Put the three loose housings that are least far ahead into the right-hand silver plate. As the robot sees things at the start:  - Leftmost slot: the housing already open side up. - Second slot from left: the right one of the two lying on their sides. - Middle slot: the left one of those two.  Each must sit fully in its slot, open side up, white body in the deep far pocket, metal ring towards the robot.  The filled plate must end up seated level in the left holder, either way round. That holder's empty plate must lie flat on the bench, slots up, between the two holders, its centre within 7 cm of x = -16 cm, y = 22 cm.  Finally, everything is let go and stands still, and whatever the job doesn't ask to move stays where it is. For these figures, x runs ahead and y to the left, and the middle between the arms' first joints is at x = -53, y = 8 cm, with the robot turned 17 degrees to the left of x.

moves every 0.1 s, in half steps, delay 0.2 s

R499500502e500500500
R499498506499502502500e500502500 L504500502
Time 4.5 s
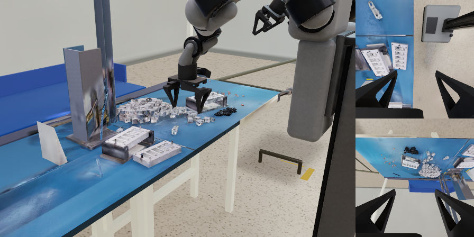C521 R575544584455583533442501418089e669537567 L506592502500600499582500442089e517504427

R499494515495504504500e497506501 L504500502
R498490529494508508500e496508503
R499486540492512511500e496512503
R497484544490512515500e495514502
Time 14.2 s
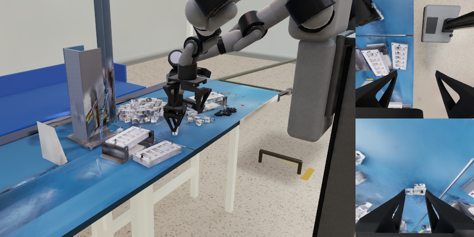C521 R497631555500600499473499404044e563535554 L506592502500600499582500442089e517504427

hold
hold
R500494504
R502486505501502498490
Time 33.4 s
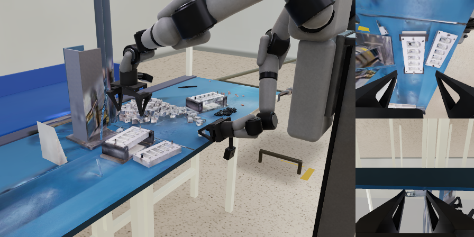C521 R522629548426529560437500422043e587550564 L461601518500600500586500449089e508519448

R506514506
R512518504
R500500500
R500500500500500500490
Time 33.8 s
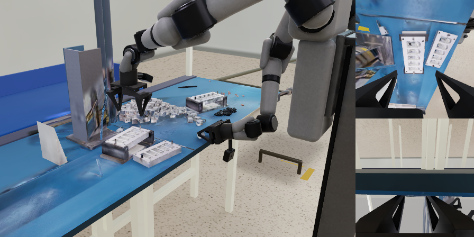C521 R522630548425528560438500422044e590553564 L461601518500600500586500449089e508519448

hold
R500502504
R499502506
R502502505
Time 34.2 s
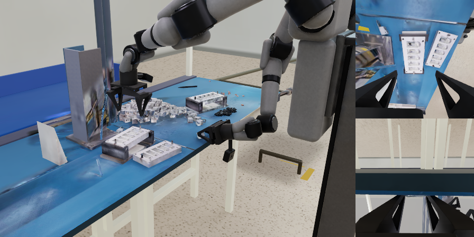C521 R521630547425528559438500421044e590553564 L461601518500600500586500449089e508519448

R501500503
hold
R499500502500500500515
R499500502500500500515
R499500502500500500511
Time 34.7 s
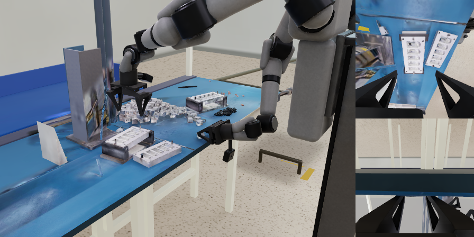C521 R521630547425528559438500422046e590553564 L461601518500600500586500449089e508519448

hold
hold
hold
hold
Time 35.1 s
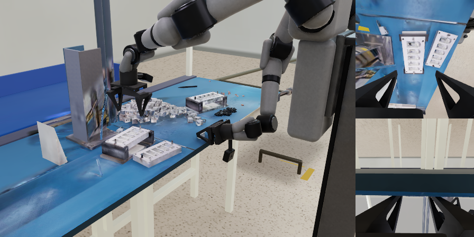C521 R521630547425528559438500421056e590552564 L461601518500600500586500449089e508519448

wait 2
R500498500497500496500
R502496501496500495500
R500492500488500484500
R501492503479500471500
R498484504470500459500e521432559
R497482510463502451500e528422563
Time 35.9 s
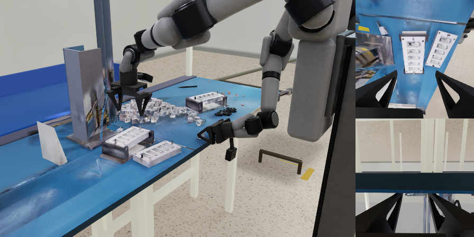C521 R522631546428540557438500422056e590549567 L461601518500600500586500449089e508519448

R503486511459502446500
R507488513458500443500
R502484508455500444500
R500480504455500444500
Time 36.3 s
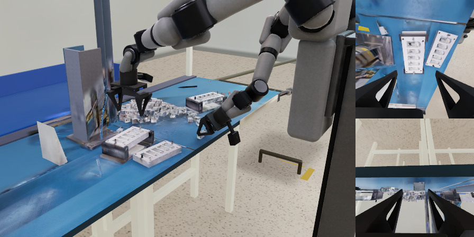C521 R523629546455581537438501422056e593533578 L461601518500600500586500449089e508519448

R504484500455500444500
R505486503457502445500
R503490499462500452500
R500488491465498459500
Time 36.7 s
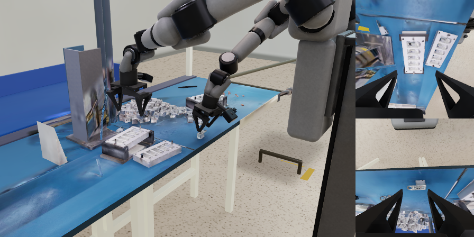C521 R524626548493600506437500423056e591525580 L461601518500600500586500449089e508519448

R502494488477498472500
R504500488485500481500
R508506486492498489500
R500510491
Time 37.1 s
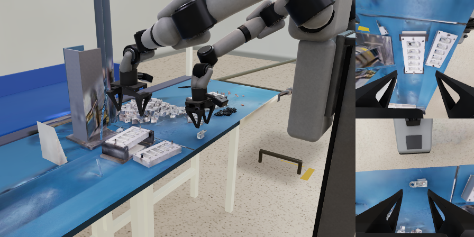C521 R524624548514598489436500423056e586527577 L461601518500600500586500449089e508519448

R501512494
R502512496
R500506496
hold
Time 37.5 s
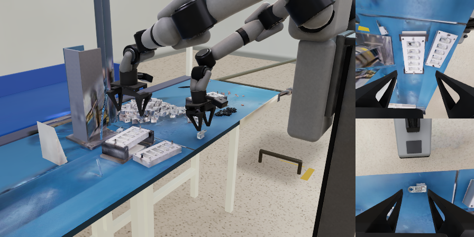C521 R524626547516598487436500423056e585529576 L461601518500600500586500449089e508519448

R497498496
hold
hold
hold
hold
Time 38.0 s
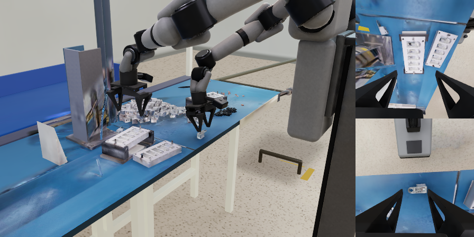C521 R524627547516598487436500423056e584529576 L461601518500600500586500449089e508519448

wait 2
R497506496500496500500
R497510494
R497510494500496500500
R497506496
R498508499497498501500
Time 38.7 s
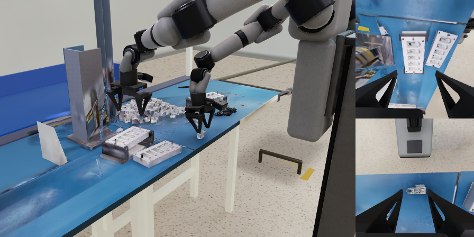C521 R523628546516598488438501421056e583530575 L461601518500600500586500449089e508519448

R499510497
R499512497
R497506496500500500492
R499500497500500500492
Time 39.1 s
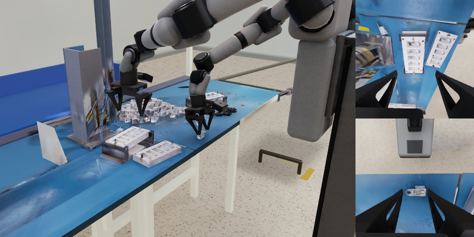C521 R523630546517598488439500420056e583531574 L461601518500600500586500449089e508519448

R498498499500500500484
R499500502500500500484
R499500502500500500484
R499500502500500500492
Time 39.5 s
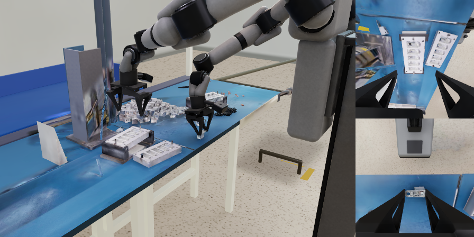C521 R523630545517598488440500420044e582532574 L461601518500600500586500449089e508519448

R499500502500500500492
R499500502500500500492
hold
hold
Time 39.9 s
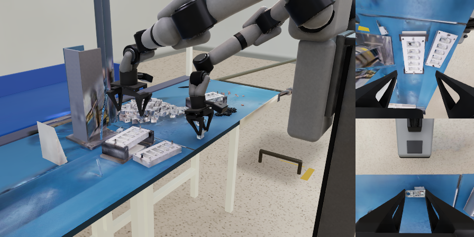C521 R523630545517598488440500420044e583531574 L461601518500600500586500449089e508519448

hold
R502494501
R501486503500502500490
R503476524500518500490
R506466548504534497490
R514468589508556493490
R515472608508570493490
R517474616506574492490
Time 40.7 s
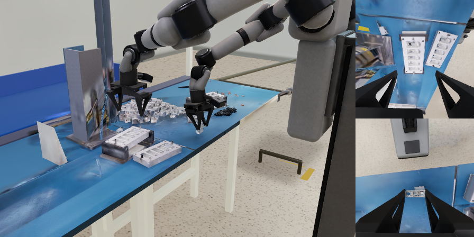C521 R523624552514598484424501435044e588527578 L461601518500600500586500449089e508519448

R516472618505574491490
R515470612503574490490
R515470608501576489490
R517472609499576488490
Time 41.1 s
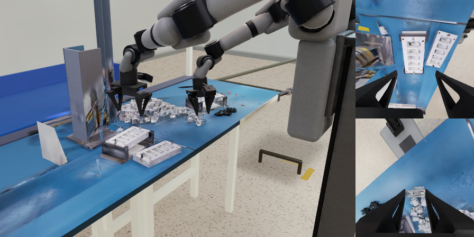C521 R525620572510598481403505477044e596523583 L461601518500600500586500449089e508519448

R517472609498576490490
R518476610497576489490
R519482605495574488490
R517488600493572492490
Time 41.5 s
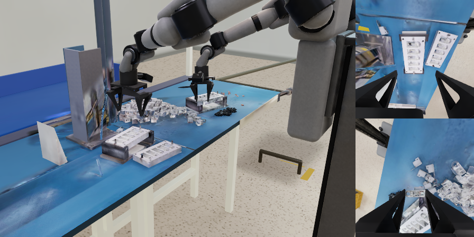C521 R526614594504597477405511530044e600520586 L461601518500600500586500449089e508519448

R517498591493570492490
R514510567493554492490
R502514542491536495490
R494516511492516498490
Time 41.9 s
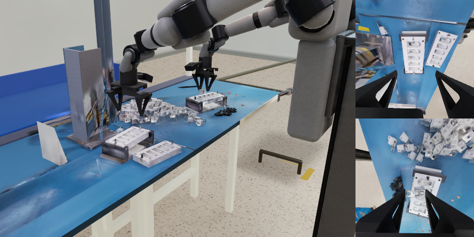C521 R529611618496597476432515572044e600520586 L461601518500600500586500449089e508519448

R497516496495504497490
R498516492
R497512496
R500508496
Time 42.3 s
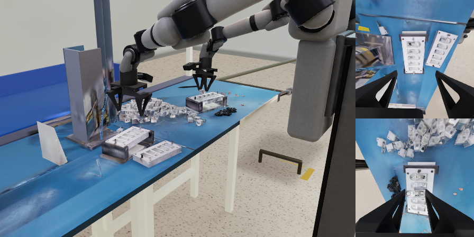C521 R528613622493596474442518579044e596523585 L461601518500600500586500449089e508519448

R501504494
R501502494
R501502494
R504502493
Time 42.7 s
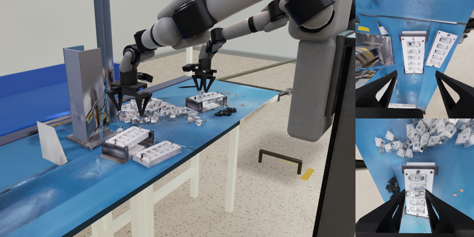C521 R528614622493596473442518579044e594524584 L461601518500600500586500449089e508519448

R503502495
R503502495
hold
hold
hold
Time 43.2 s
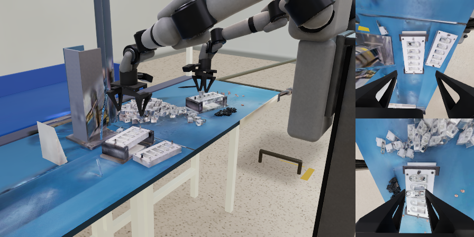C521 R528614622494596473442519579044e594524584 L461601518500600500586500449089e508519448

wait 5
R502504501
R502508501
R501512503
R501512507
R497510505
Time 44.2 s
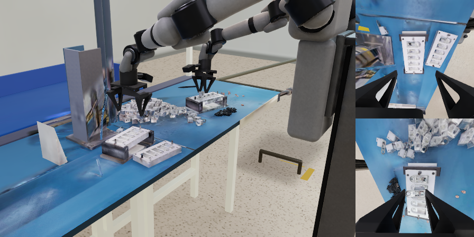C521 R528615621494596472442519579044e594524584 L461601518500600500586500449089e508519448

R494510503
R497510501
R500500500
R500500500
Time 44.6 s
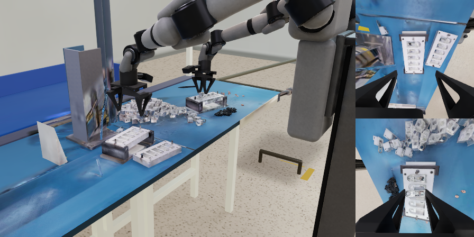C521 R528617622494596472442520579044e592526583 L461601518500600500586500449089e508519448

hold
hold
hold
R503488504
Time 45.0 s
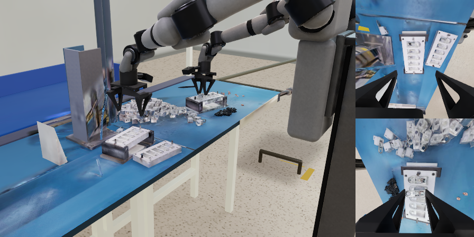C521 R528617621495596472441520578044e592526583 L461601518500600500586500449089e508519448

R504480500
R507472499
R509468500504504502490
R505484507
R501500514
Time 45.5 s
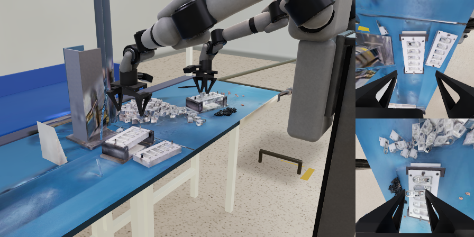C521 R529614619495595471441521578044e595524585 L461601518500600500586500449089e508519448

R498506512
R490506506
R487510502
R492508502
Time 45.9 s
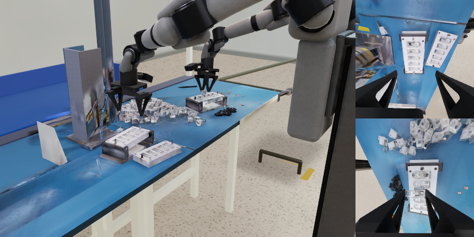C521 R530613621494596472443520580044e597523585 L461601518500600500586500449089e508519448

R496504503
hold
hold
hold
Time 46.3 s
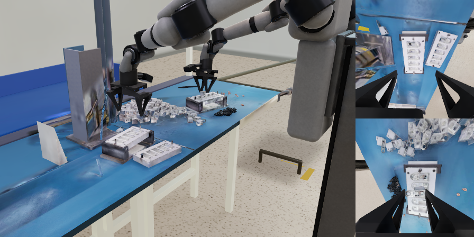C521 R529614622494596472443519580044e595524585 L461601518500600500586500449089e508519448

hold
hold
hold
hold
hold
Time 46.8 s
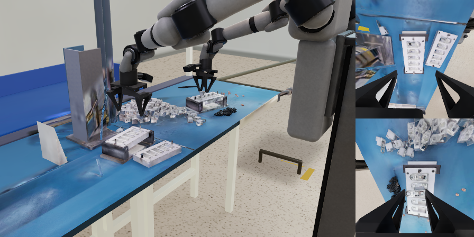C521 R529614622494596473442519579044e595524585 L461601518500600500586500449089e508519448

R498504499
R496506500501498498490
R495508502
R494508499
R496506498
R498508499
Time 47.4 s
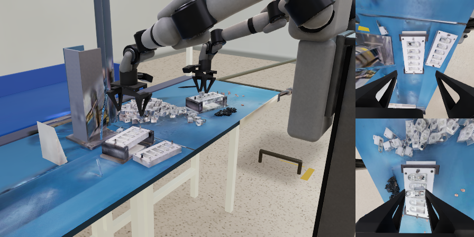C521 R528616623494596473442518579044e593525584 L461601518500600500586500449089e508519448

R497510501
R498508499
R498508499
R497506501
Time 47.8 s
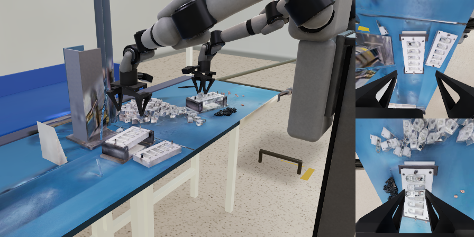C521 R528617623495596473442519579044e591526583 L461601518500600500586500449089e508519448

R500504500
hold
hold
hold
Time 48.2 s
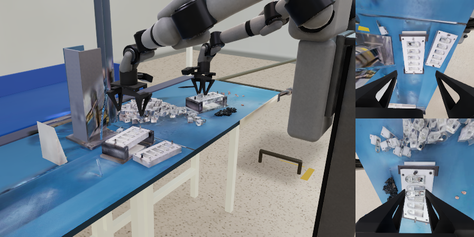C521 R527618623495596473442520579044e590527582 L461601518500600500586500449089e508519448

hold
R499502502506498506490
R500504500511498508490
R502504501513502509490
R505504503514504512490
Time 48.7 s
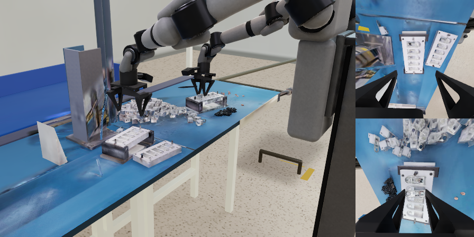C521 R527619622493597476439514578044e593527583 L461601518500600500586500449089e508519448

R505504503514502512490
R505504503513502509490
R506502506507504504514
R504500505502502501512
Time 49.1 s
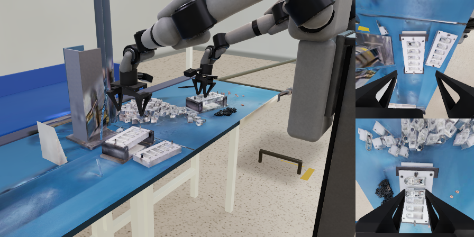C521 R527619622486598485439504579044e599526586 L461601518500600500586500449089e508519448

R503500504500502500508
R504500502
R504500502
R503500504
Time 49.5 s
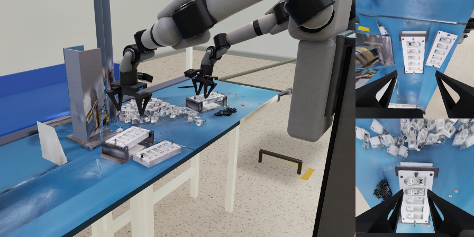C521 R527620622485598487439501579053e600526586 L461601518500600500586500449089e508519448

hold
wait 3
R500494500
R500488500
R499476488501492498500
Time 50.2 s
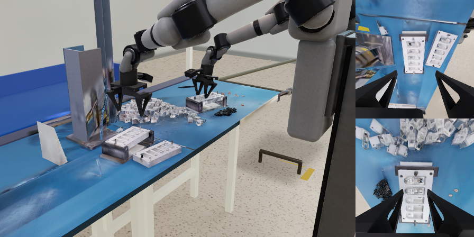C521 R527620623485598487440501580053e601525586 L461601518500600500586500449089e508519448

R499468477503482499500
R492468451504460497500
R493474433507444495500
R493490412511426492500
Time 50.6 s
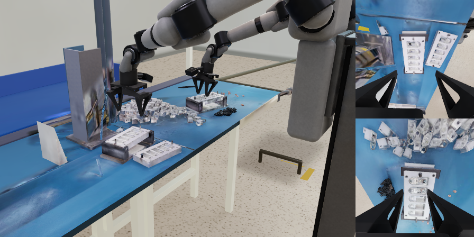C521 R527615618487598486431501572053e603522587 L461601518500600500586500449089e508519448

R490498400513418493500
R491506398513416493500
R487510393514414496500
R486514399512420499500
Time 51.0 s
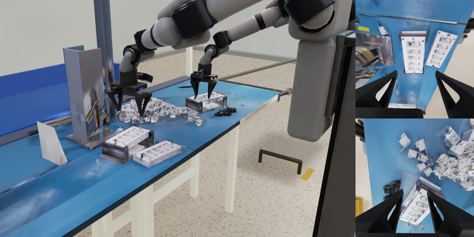C521 R527615602496599490406500533053e603519587 L461601518500600500586500449089e508519448

R486518404511426501500
R488522433510444503500
R491524450507460504500
R494520474504478502500
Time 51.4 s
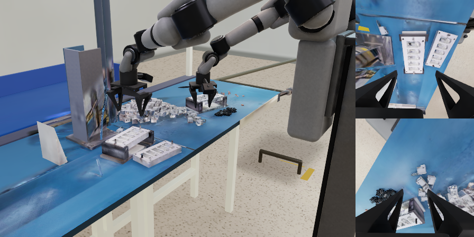C521 R525619583501600498402500481053e600519585 L461601518500600500586500449089e508519448

R498518487501490498500
R500512496
R502506496
hold
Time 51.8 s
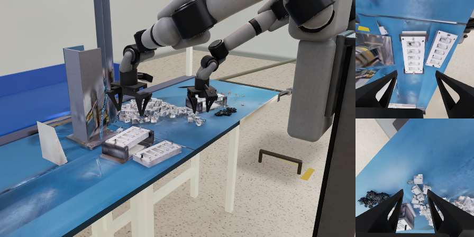C521 R524623579500600500405500469053e597521584 L461601518500600500586500449089e508519448

hold
hold
hold
hold
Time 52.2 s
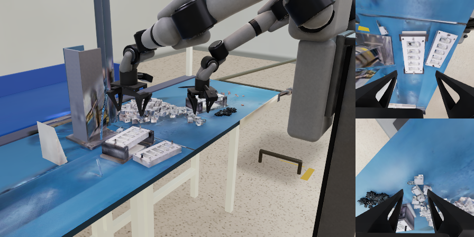C521 R524623579500600500405500469053e597521584 L461601518500600500586500449089e508519448

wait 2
R500508500
R501514498
R504526497
R501528498
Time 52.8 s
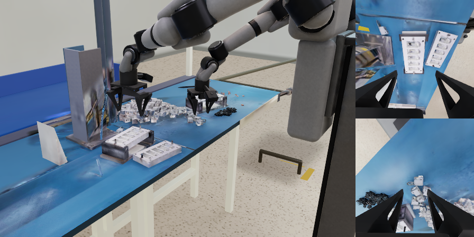C521 R524624578501600500405501467053e597522584 L461601518500600500586500449089e508519448

R501526498
R498512499
R496508500
R495510502
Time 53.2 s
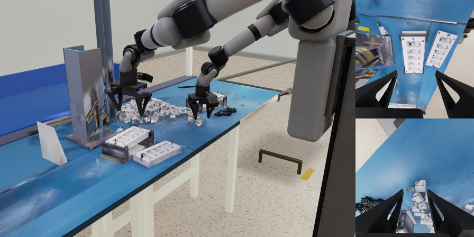C521 R524629578501600500405501467053e596525583 L461601518500600500586500449089e508519448

R497514501
R498512499
R497508501
R495508502
